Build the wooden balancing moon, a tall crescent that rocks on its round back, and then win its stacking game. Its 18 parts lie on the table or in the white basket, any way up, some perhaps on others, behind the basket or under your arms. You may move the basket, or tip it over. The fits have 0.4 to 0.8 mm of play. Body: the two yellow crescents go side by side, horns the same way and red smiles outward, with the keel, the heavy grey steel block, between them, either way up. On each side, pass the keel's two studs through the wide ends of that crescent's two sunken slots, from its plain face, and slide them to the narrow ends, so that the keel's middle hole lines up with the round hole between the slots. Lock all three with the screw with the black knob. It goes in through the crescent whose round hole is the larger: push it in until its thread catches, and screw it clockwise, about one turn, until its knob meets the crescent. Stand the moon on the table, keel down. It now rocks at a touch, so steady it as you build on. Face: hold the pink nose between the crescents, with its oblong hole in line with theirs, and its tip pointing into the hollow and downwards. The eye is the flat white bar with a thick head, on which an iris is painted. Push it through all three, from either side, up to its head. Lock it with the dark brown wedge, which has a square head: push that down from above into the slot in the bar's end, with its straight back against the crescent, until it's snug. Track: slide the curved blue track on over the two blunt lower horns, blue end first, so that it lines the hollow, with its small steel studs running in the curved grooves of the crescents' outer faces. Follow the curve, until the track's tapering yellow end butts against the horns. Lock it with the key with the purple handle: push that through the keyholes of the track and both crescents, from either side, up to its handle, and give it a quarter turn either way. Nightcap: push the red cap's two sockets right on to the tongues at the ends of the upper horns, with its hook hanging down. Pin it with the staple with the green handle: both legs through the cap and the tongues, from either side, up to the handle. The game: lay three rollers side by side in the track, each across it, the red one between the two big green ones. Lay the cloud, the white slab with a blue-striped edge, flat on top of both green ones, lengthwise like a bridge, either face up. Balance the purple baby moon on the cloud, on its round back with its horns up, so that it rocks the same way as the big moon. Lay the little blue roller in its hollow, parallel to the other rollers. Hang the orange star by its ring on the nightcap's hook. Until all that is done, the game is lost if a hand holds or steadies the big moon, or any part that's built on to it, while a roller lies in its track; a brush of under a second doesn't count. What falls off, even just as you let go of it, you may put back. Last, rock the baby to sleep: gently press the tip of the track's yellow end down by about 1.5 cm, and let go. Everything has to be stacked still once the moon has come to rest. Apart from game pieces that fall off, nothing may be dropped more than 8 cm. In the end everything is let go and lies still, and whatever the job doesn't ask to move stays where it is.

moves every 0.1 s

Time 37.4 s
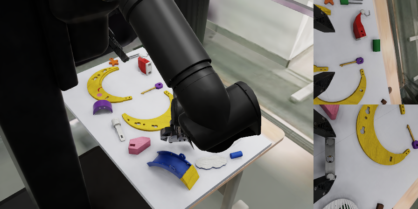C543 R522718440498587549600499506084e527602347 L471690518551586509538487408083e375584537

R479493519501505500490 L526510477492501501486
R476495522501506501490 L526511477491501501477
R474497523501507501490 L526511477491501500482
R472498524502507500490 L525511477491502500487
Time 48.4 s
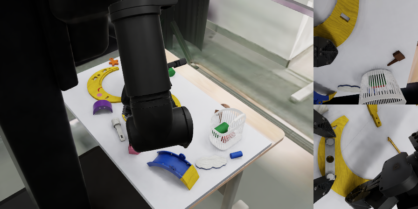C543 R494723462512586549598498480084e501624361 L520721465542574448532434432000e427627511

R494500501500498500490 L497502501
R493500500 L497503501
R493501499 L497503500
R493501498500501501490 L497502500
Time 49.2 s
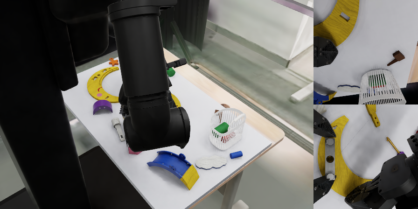C543 R493723463514586549598496479084e500624361 L520721465542574448532434432000e427627511

R488501499499498502490 L497503501
R489501499 L497503501
R489501499 L497503501
R489501499 L497502501
R489501499 L497502501
R489501499 L497503501
R489501499 L497503501
R489501499 L497502501
R489501499 L497502501
R490501499 L497503501
R489501499 L497503501
R489501499 L497502501
R490501499 L497502501
R488501499 L497503501
R486501499 L497503501
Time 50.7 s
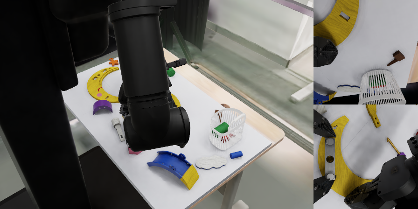C543 R493723463514586549598496479084e500624362 L520721465542574448532434432000e427627511

R488501498 L497502501
R490501498 L497503501
R492501497 L497503501
R494500496 L497502501
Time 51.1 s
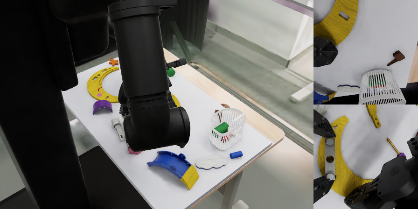C543 R493723463514586549598496480084e500624362 L520721465542574448532434432000e427627511

R493500497500500502490 L497502501
R493501499500502502490 L497503501
R493501500500500502490 L498503501
R493501500499498502490 L498502501
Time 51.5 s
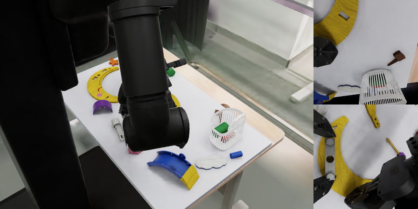C543 R493723463514586549598497479084e500624361 L520721465542574447531434432000e427627511

R493501499499496502490 L498502501
R492501498500496502490 L497503501
R489500499500498501490 L497503501
R487500500500501501490 L497503501
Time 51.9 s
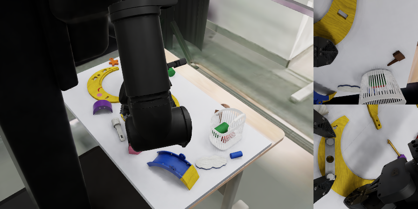C543 R492723463513586549598496481084e501624362 L520721465542574448532434432000e427627511

R487500500 L497503501
R488501500 L497503501
R490501499 L497503501
R491501499 L497503501
R491500499 L497502501
R491500499 L497502501
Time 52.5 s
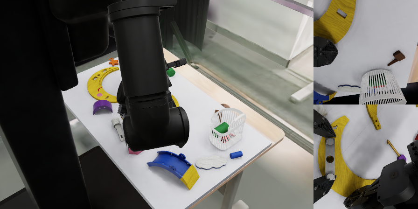C543 R492723463514586549598496480084e500625362 L520721465542574448531434432000e427627511

R491501499 L498502501
R491501499 L498502501
R491500499 L498502501
R491500499 L498502501
R491501499 L498502501
R491501499 L498502501
R491500499 L498502501
R493500500 L498502501
R494500500500498503490 L498502501
R493500498500498503490 L498502501
R492500497 L497502501
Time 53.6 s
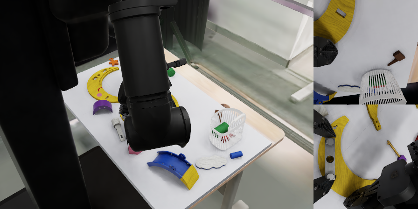C543 R492723463512586549598497481084e500624362 L520721465542574448531434432000e427627511

R492500497500501502490 L497502501
R492500498500503502490 L498502501
R492501500 L498502501
R492501501 L498502501
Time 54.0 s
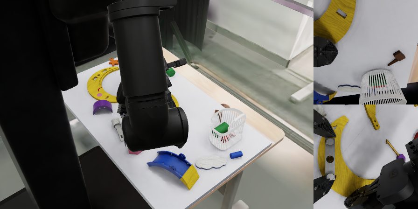C543 R491722464514586549598497479084e499625362 L520721465542574448532434432000e427627511

R489501500499499501490 L498502501
R487501499499498502490 L498502501
R487501498500498502490 L498502501
R488501499500498502490 L498502501
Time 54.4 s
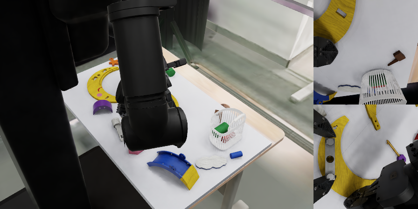C543 R491723464514586549598495479084e499625362 L520721465542574448532434432000e427627511

R488501499500498503490 L498502501
R488500499500499503490 L498502501
R488500499500499503490 L498502501
R488500499500499503490 L498502501
R488500499500499503490 L498502501
R488500499500499503490 L498502501
R488500499500499503490 L498502501
R489501499 L498502501
R489501499 L498502501
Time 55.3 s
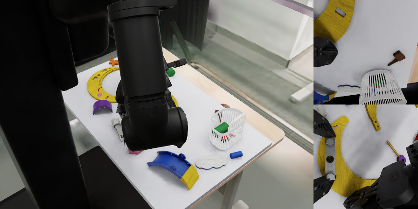C543 R489723464512586549598497480084e499625362 L519721465542574448532434432000e426627511

R489500499 L498502501
hold
R504500500
R504501499
R504501499
R504500499
R504500499
R504500499
R504501499
R504501499
R504500499
R503501500
R501501500
R499500499
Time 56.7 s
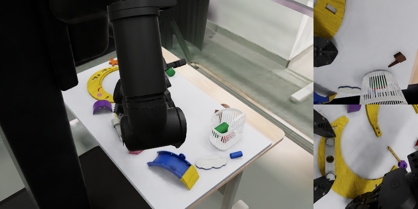C543 R487723463511587549598499481084e498625362 L519721465542575448532435432000e426627511

R496499499
R497500500500502500490
R499500502500504500490
R501500503500501499490
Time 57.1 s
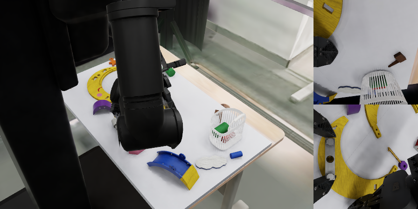C543 R485722464512587549598499478084e496625362 L519721465542575448532435432000e426627511

R502500503500497499490
R502501501500496499490
R503501499500496499490
R500500499500499499490
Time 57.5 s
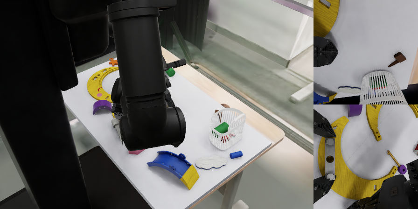C543 R484723464510586549598499483084e498625363 L519721465542575448532435432000e426627511

R498500500500503499490
R497500500
hold
R504501499
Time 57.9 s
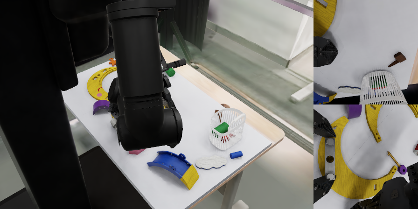C543 R483722464511586549598499481084e496625363 L519721465542575448532435432000e426627511

R504501500
R504501500
R503500500
R503500500
R503500500
R503500500
R503500500
R503500500
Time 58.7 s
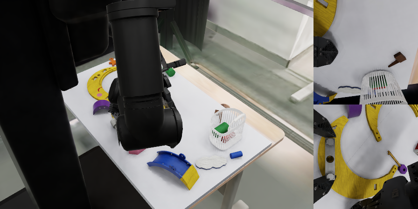C543 R483723464511586549598498480084e496625363 L519721465542575448532435432000e426627511

R502500500
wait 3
R499500500
R498501501
R497500502
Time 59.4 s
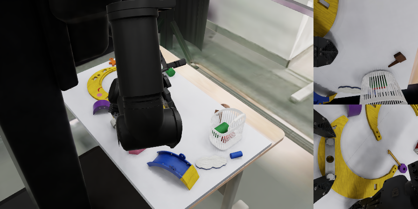C543 R484723464512586549598498480084e496626363 L519721465542575448532435432000e426627511

R496499503
R495499502500497501490
R495499500500495501490
R497499498500499500490
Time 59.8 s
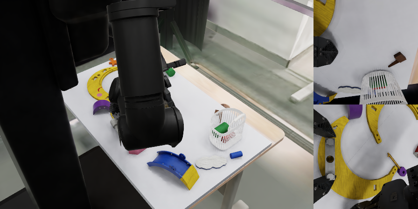C543 R483723464510586549598498483084e496626363 L519721465542575448532435432000e426627511

R498500497500503500490
R496500500500504500490
R497500502500505501490
R494500503500501501490
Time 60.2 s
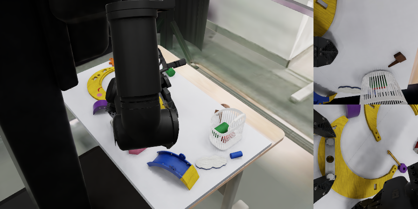C543 R482723464513586549597498478084e494626363 L519721465542575448532435432000e426627511

R492500502500497500490
R493500501500497500490
R495500501
R498500500
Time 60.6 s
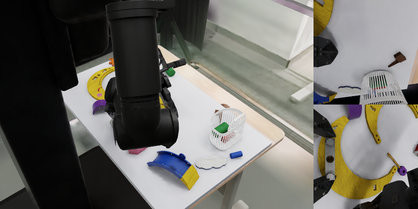C543 R481723465512586549598498480084e494626363 L519721465542575448532435432000e426627511

R498500500
R498500500
R498500500
R498500500
R498500500
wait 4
R498500501
R497500501
R497500500
R499500498500502500490
R500500500
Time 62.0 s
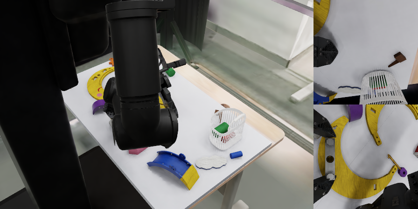C543 R480723465512586549598498480084e494626363 L519721465542575448532435432000e426627511

R500500504
R501500504500499500490
R501500503500497500490
R500500499
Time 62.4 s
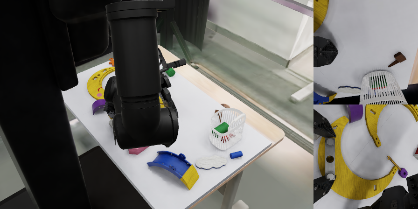C543 R479723465511587549598498481084e494626364 L519721465542575448532435432000e426627511

R499499496
R497500499
R495500502500502500490
R496500503
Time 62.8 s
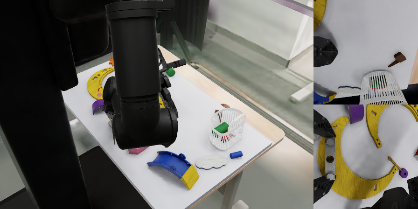C543 R478723465511587549598498481084e493626364 L519721465542575448532435432000e426627511

R497500501
hold
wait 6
L500496500
L500492500
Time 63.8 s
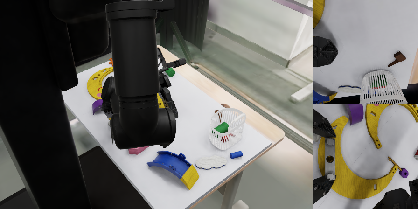C543 R478723465511587549598498480084e493626364 L519720465541575448532435432000e426627511

L500494500
hold
hold
hold
R508500499
